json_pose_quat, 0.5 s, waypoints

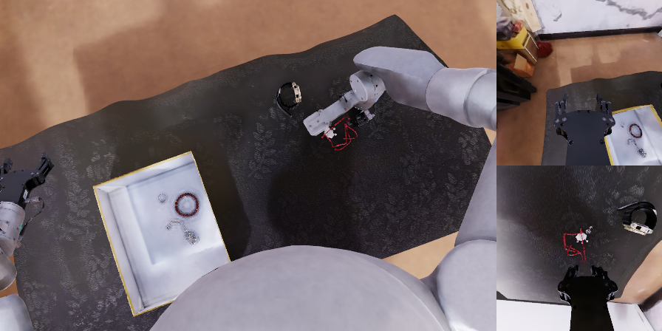R 376 -352 72, 0 0 -100, 98 18 0, 26. L 456 365 265, 78 -15 -60, -17 -99 2, 69. Camera 142 -6 1194, 17 -6 -98, -32 -95 0
{"right": {"position": [0.376, -0.352, 0.072], "rotation": [0.000, -0.640, -0.768, -0.002], "gripper": 0.026}, "left": {"position": [0.456, 0.365, 0.265], "rotation": [0.048, 0.892, -0.071, 0.443], "gripper": 0.069}}

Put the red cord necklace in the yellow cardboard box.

{"right": {"position": [0.375, -0.352, 0.047], "rotation": [-0.001, -0.633, -0.774, 0.001]}}
